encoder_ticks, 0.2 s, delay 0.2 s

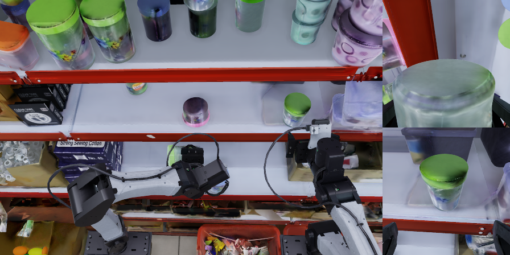R joints 11 38 31 -15 6 2, 284 -272 424, 92 8 -38, 8 -100 0, 97. L joints -66 89 55 -37 -52 33, 247 81 335, 80 13 -59, -60 7 -80, 78. Camera -250 -1 1339, 52 7 -85, 4 -100 -6
2172,2480,2396,1875,2115,2075,97,1295,3058,2676,1624,1461,2427,78

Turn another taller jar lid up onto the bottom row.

2172,2480,2396,1875,2115,2075,98,1252,3363,2779,1562,1251,2672,72
